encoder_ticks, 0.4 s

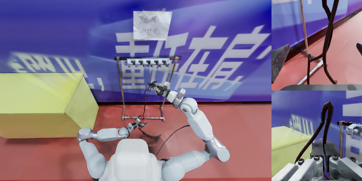R joints 54 19 -40 106 115 -36 -8, 478 -115 1028, 62 79 5, 79 -62 0, 3. L joints -3 -48 72 -112 -64 -10 -25, 486 -124 466, 61 -78 -15, -78 -62 1, 101. Camera -51 -17 1550, 66 0 -75, -1 -100 0
2668,2263,1588,3252,3352,1641,1962,3,2017,1502,2872,771,1323,1930,1759,101

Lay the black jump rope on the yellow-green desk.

2668,2263,1588,3252,3352,1641,1962,0,2015,1496,2869,778,1325,1931,1759,49
